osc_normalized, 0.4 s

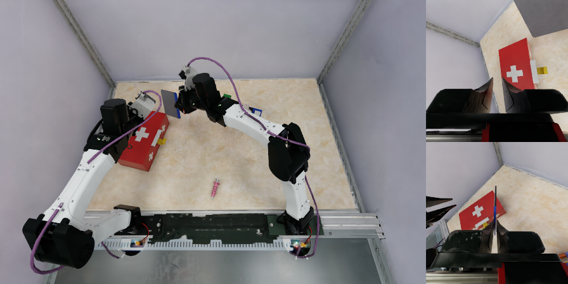R 423 143 216, 52 78 -34, 69 -62 -37, 4. L 351 310 225, 86 7 -50, -30 -73 -61, 21. Camera -107 -19 862, 48 3 -88, 0 -100 -3

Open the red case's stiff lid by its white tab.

[0.049, -0.020, 0.124, 0.272, 0.512, -0.382, 1.00, -0.277, -0.302, -0.255, 0.651, -0.010, -0.022, 0.52]
